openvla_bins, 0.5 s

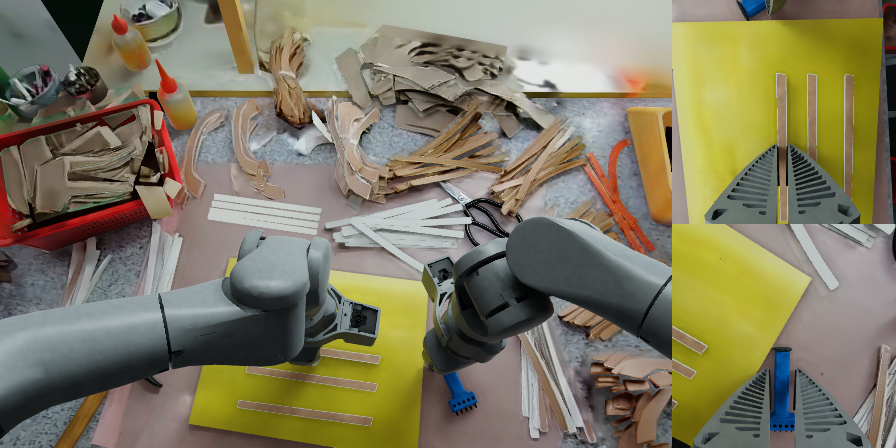R 169 210 796, 3 44 89, 93 -33 13, 31. L -33 196 801, 4 45 89, -15 88 -44, 10. Camera 834, -4 -45 -89

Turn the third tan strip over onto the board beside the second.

128 128 129 129 128 129 53 128 128 128 128 128 128 68
